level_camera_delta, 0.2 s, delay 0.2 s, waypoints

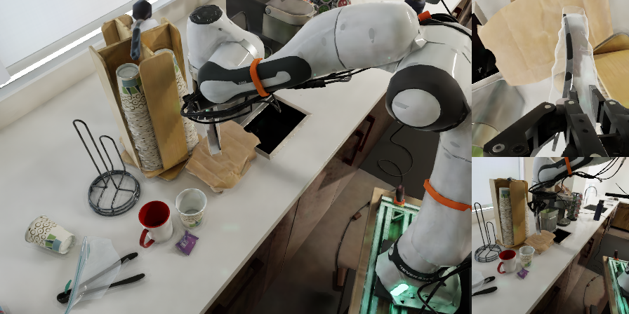R -84 763 770, -6 99 15, -91 0 -42, 19. Camera 1026, 0 79 62, 100 0 0

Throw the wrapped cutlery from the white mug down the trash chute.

R541498520501500501482
